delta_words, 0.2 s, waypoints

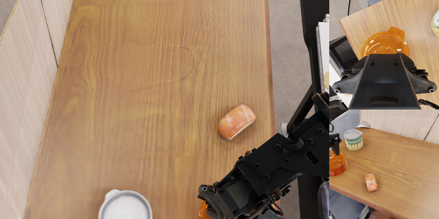R 80 501 110, 0 100 -1, -91 0 42, 36. Camera 566, -1 89 45, 100 1 0

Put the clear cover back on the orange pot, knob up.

R left 1 up 4 tipaway 0 open 2
